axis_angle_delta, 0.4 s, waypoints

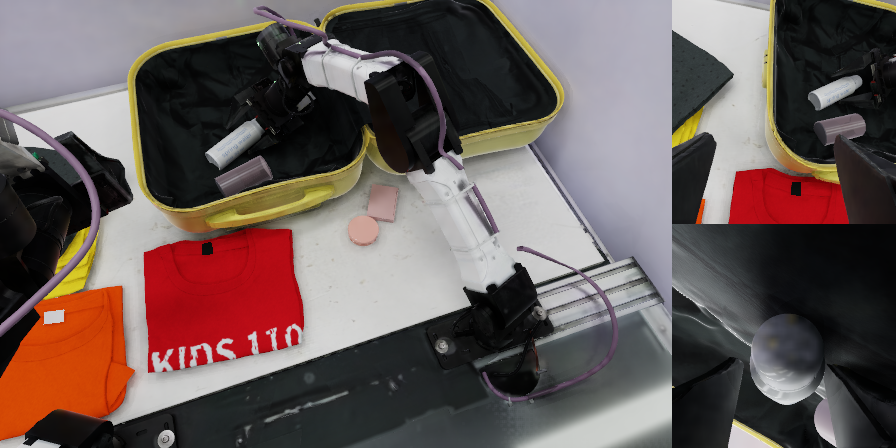R 502 -10 42, 23 56 -80, -75 -42 -51, 58. L 293 202 267, 97 -8 -24, -2 -97 25, 91. Camera -117 -8 719, 47 -15 -87, -31 -95 -1

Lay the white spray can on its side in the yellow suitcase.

right position: -1.3 -0.9 3.5; rotation: -0.93 -0.17 0.33 3.0; gripper: 6.0
left position: 0.0 0.0 0.0
